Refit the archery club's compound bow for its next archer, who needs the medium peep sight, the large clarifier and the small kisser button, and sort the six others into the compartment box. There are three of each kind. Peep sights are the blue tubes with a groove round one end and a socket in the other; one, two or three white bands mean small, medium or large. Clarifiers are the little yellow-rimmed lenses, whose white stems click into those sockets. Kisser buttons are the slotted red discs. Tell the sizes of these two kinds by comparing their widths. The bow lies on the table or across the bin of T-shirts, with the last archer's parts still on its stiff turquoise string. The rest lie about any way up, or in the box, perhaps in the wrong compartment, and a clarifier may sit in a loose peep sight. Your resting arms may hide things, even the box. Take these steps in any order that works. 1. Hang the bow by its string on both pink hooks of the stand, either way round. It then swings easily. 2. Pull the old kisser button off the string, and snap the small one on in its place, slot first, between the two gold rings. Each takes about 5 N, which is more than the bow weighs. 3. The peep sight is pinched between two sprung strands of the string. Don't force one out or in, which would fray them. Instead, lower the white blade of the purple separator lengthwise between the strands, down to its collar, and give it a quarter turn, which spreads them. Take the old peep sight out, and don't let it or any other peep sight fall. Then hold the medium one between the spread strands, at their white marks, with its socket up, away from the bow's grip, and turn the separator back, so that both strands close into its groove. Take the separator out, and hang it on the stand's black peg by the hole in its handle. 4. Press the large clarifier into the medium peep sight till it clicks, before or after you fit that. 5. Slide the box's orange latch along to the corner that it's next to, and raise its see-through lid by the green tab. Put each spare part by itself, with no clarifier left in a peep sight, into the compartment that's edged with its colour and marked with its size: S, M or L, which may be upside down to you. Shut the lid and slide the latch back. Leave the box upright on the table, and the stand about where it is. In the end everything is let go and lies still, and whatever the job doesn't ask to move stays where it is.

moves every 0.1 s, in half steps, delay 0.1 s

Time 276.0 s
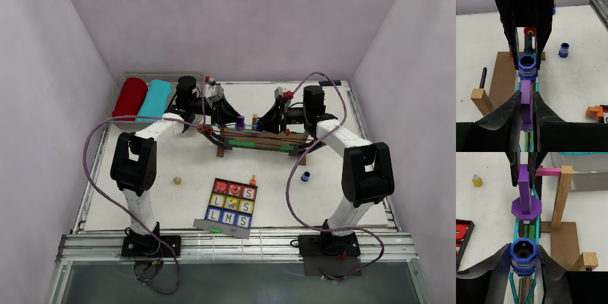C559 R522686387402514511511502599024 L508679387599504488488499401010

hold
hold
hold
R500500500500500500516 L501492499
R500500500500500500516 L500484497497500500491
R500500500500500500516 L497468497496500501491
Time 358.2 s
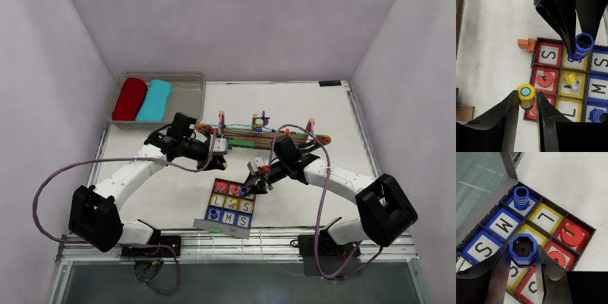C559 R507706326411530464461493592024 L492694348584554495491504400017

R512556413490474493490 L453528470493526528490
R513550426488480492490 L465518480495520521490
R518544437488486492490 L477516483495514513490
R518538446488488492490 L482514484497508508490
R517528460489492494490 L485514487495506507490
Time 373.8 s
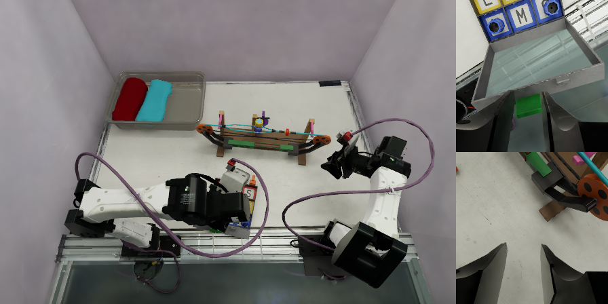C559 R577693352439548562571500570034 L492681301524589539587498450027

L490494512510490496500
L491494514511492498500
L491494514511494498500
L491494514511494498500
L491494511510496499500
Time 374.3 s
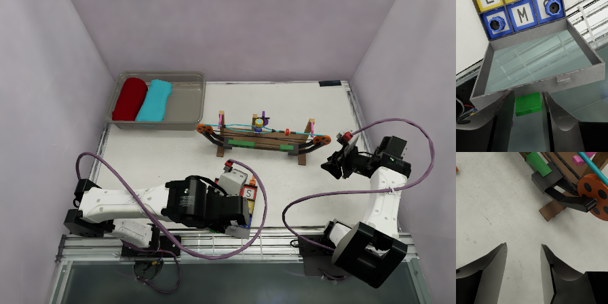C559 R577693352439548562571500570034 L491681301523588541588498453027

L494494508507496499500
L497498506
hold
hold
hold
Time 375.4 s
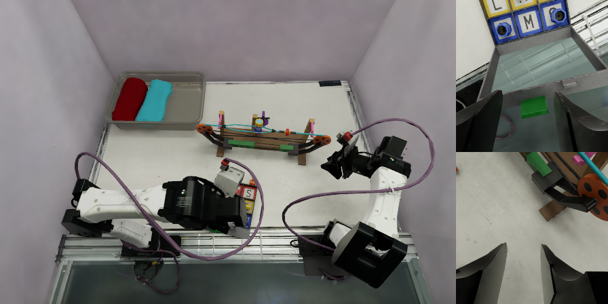C559 R577693352439548562571500570034 L490680303523586545589499455052

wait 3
L499506493499492499500
L495512488499480499500
L491518481499472499500
L490522477499466499500
L488526478501462499500
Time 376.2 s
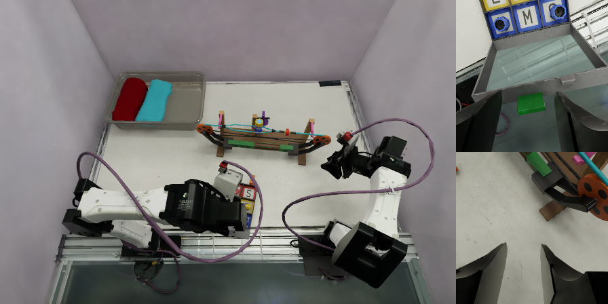C559 R577693352439548562571500570034 L490682300520587544592498461053

L488528481503460497500
L489530485503466497500
L493532490504472499500
L494528497506480500500
L494524500506486500500
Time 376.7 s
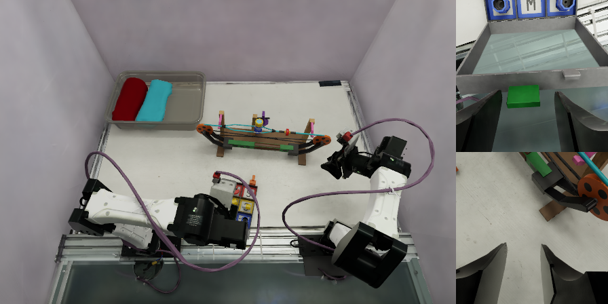C559 R577693352439548562571500570034 L489688295513588546597498476053

L497514503506490500500
L500506506506494497500
L503498506506496497500
L503498506506496497500
L503498506506496497500
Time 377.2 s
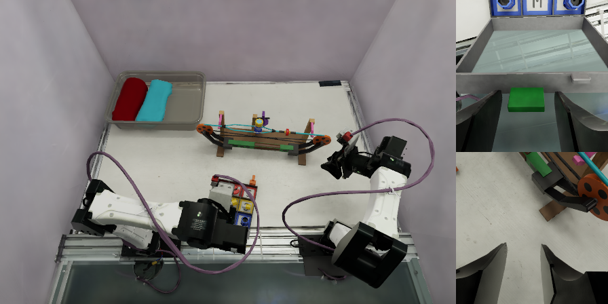C559 R577693352439548562571500570034 L488690295511588546598500478053

L503498506506496497500
L504498504506496497500
L501498504
hold
hold
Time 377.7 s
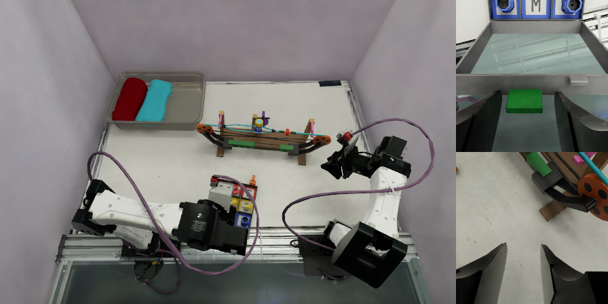C559 R577693352439548562571500570034 L489690296511587549598499480053

hold
hold
hold
L499500499499502501495
L499500499499502501495
L499500499499502501495
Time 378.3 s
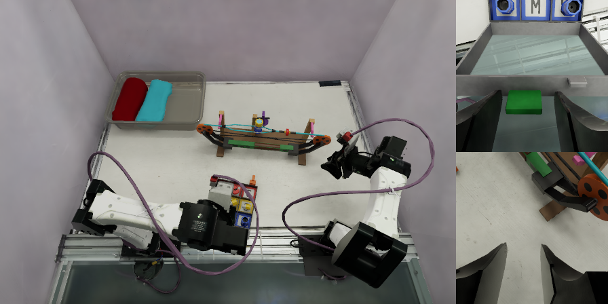C559 R577693352439548562571500570034 L489690296511586549598498480049

L499500499499502501495
L499500499499502501495
L499500499499502501495
L499500499499502501495
L499500499500500500495
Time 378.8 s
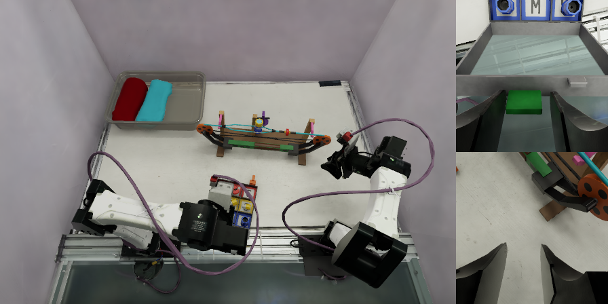C559 R577693352439548562571500570034 L489690296511586549598499480042

L499500499500500500495
L499500499500500500495
L500500500500500500495
L500500500500500500495
L500500500500500500495
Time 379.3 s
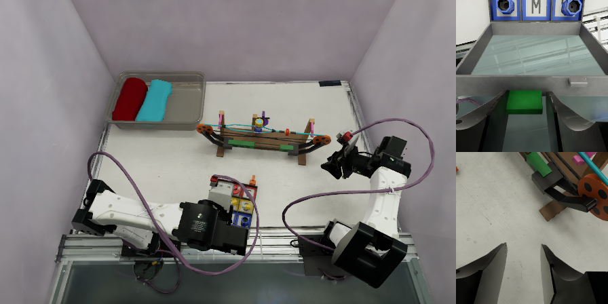C559 R577693352439548562571500570034 L489690296511586549598499480035

L500500500500500500495
L500500500500500500495
L500500500499500499495
L501500499499500499495
L500500500499500499508
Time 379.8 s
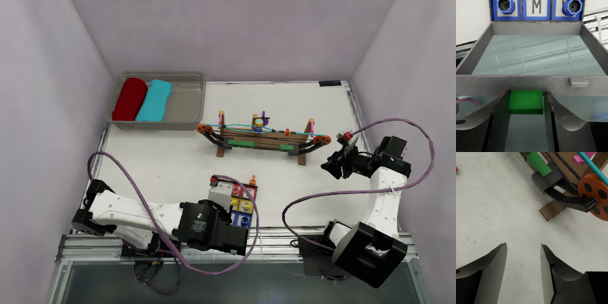C559 R577693352439548562571500570034 L488690296511586549598499480032

hold
hold
hold
hold
hold
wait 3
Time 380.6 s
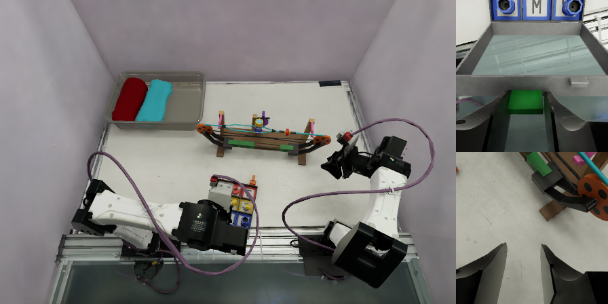C559 R577693352439548562571500570034 L488690296511586549598499479032

L502496511507500499500
L506490524514500498500
L509482543524500497500
L514474560534500493500
L517472571541500492500
L519470577543498491500
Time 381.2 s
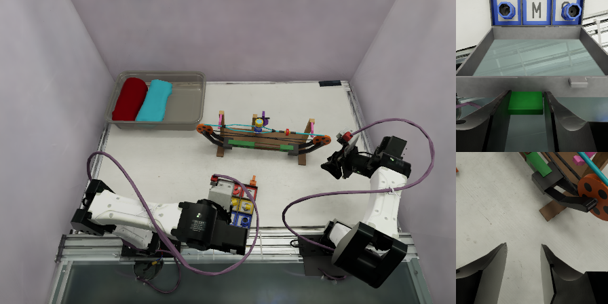C559 R577693352439548562571500570034 L489689299513583554598499478032

L519474574543498491500
L520476572542498489500
L521478570540498490500
L521480570540498490500
L521482567536498492500
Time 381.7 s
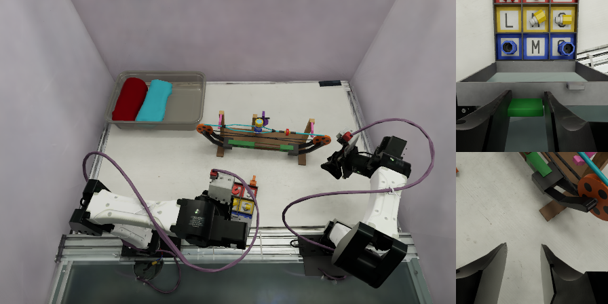C559 R577693352439548562571500570034 L491687308517573567597498478032

L521484565534498493500
L520488563529498493500
L521490562527498494500
L520494560523500495500
L520494555519500497500
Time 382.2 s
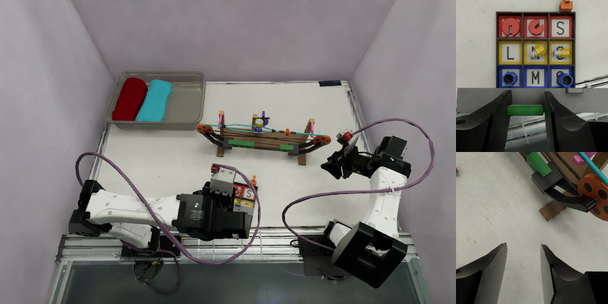C559 R577693352439548562571500570034 L493686317519563575597498478032

L520496555519500497500
L522498556516500496500
L520500555516500496500
L519500553516500496500
L518502552516500496500
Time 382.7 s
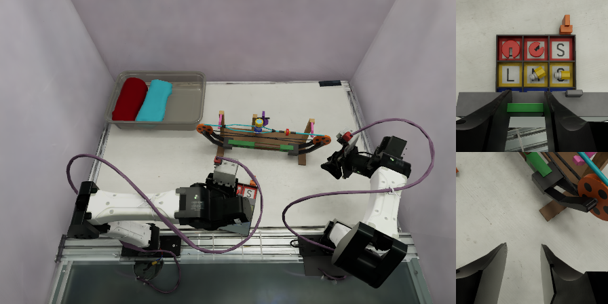C559 R577693352439548562571500570034 L496688326519559578597498477032

L519504553514500495500
L518506552514498495500
L518506549513498496500
L518508549512498495500
L519510550512498495500
